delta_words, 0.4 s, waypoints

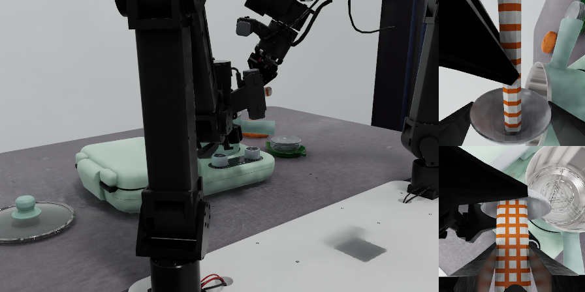R 57 154 937, -47 88 7, 12 -1 99, 33. L 7 169 943, 11 2 99, 17 98 -4, 78. Camera 361, 0 27 96, 100 0 0

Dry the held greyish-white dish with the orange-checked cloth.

R left 1 away 10 tipleft 1 close 12 L right 0 tipaway 0 close 12
